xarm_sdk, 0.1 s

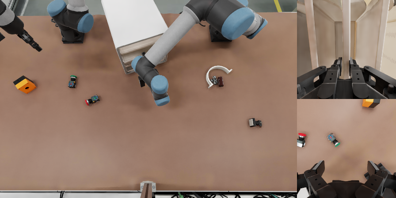R 329 -526 318, -2 2 -100, -67 -75 0, 85. L 294 -6 161, -94 -34 2, 3 -3 100, 14. Camera 834 32 938, -34 -2 -94, 0 100 -2
right.set_servo_cartesian([329.2, -526.1, 317.8, -179.8, 1.7, -41.8])
right.set_gripper_position(850)
left.set_servo_cartesian([293.9, -6.3, 161.0, 89.0, 2.0, -70.3])
left.set_gripper_position(136)

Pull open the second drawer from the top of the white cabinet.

right.set_servo_cartesian([329.1, -526.0, 317.7, -179.8, 1.7, -41.8])
left.set_servo_cartesian([311.0, -0.3, 161.3, 88.9, 2.0, -70.3])
left.set_gripper_position(0)
